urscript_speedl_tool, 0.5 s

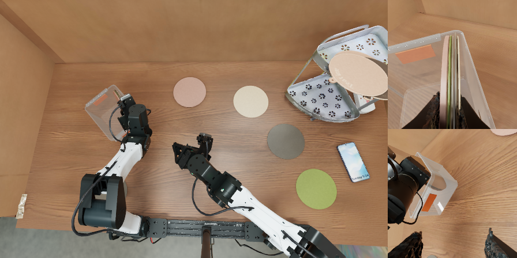R -91 757 145, -59 49 64, 64 77 0, 51. L -335 808 324, -58 41 70, 81 20 55, 14. Camera 945, -6 96 27, 100 6 0

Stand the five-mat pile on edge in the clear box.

speedl(in_tool([0.000, 0.000, 0.000, 0.00, 0.00, 0.00]), a=5) # right
rq_move(115) # right
speedl(in_tool([-0.013, 0.013, 0.008, 0.00, -0.04, 0.01]), a=5) # left
rq_move(255) # left
